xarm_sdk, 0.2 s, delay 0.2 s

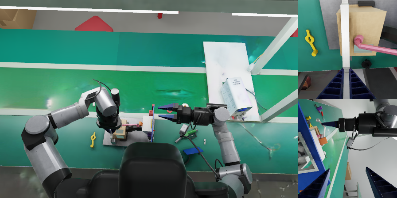R 394 -69 265, 4 99 -11, 20 10 98, 69. L 319 180 150, -17 1 -99, -5 -100 0, 11. Camera 30 -11 1227, 41 0 -91, 3 -100 1
right.set_servo_cartesian([394.0, -68.8, 265.2, 96.3, -11.0, 176.4])
right.set_gripper_position(569)
left.set_servo_cartesian([319.3, 179.9, 149.5, -179.9, 9.8, -2.7])
left.set_gripper_position(93)

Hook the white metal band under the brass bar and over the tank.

right.set_gripper_position(572)
left.set_servo_cartesian([325.4, 179.0, 147.8, -180.1, 8.8, -2.7])
left.set_gripper_position(0)
